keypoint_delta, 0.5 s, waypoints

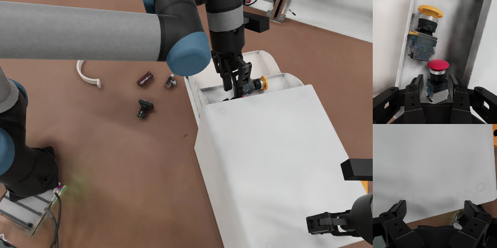R 275 510 33, 1 100 -3, 100 -1 -2, 85. L 116 552 364, 20 88 -44, 44 -48 -76, 38. Camera 832, 0 90 43, 100 0 0

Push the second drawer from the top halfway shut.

R500500500 L500461527483514513494503514
